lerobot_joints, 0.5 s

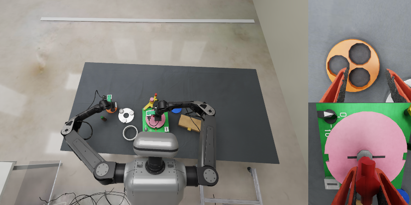R joints 34 165 -70 -9 -80 2, 379 0 154, 0 19 -98, 100 7 1, 22. L joints -21 127 -79 34 65 -62, 498 389 59, 35 5 -94, 11 -99 -1, 50. Camera 78 5 1225, 37 1 -93, 3 -100 0
{"right_j1.pos": 33.6, "right_j2.pos": 165.3, "right_j3.pos": -70.2, "right_j4.pos": -8.9, "right_j5.pos": -80.1, "right_j6.pos": 2.3, "right_grip.pos": 23, "left_j1.pos": -21.2, "left_j2.pos": 126.6, "left_j3.pos": -78.6, "left_j4.pos": 34.5, "left_j5.pos": 64.9, "left_j6.pos": -62.1, "left_grip.pos": 51}

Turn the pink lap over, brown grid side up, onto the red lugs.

{"right_j1.pos": 36.7, "right_j2.pos": 165.6, "right_j3.pos": -70.4, "right_j4.pos": -4.6, "right_j5.pos": -80.0, "right_j6.pos": -5.3, "right_grip.pos": 1, "left_j1.pos": -21.2, "left_j2.pos": 126.6, "left_j3.pos": -78.6, "left_j4.pos": 34.5, "left_j5.pos": 64.9, "left_j6.pos": -62.1, "left_grip.pos": 51}
